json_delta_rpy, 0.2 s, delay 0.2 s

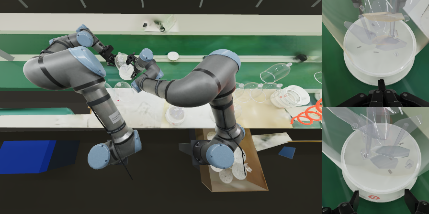R 625 225 45, 22 47 -85, 90 -43 -1, 76. L 691 366 55, -22 -48 -85, -91 42 0, 0. Camera 71 -1 755, 33 0 -94, 0 -100 1

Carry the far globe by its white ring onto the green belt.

{"right": {"position": {"x": 0.1, "y": 0.2, "z": -2.6}, "grip": 0.86}, "left": {"position": {"x": 0.0, "y": 0.2, "z": -3.2}, "grip": 0.00}}
